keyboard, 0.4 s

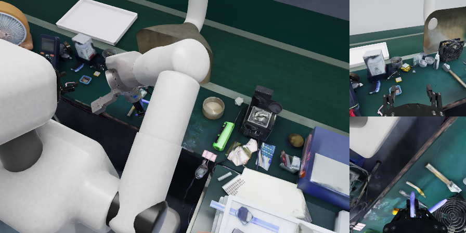R -134 880 551, 12 99 11, -27 -8 96, 9. L -426 827 669, 63 27 73, 75 3 -66, 70. Camera 966, -1 86 52, 100 1 0

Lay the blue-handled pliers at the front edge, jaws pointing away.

R> a58 f6 w28 q38 x9
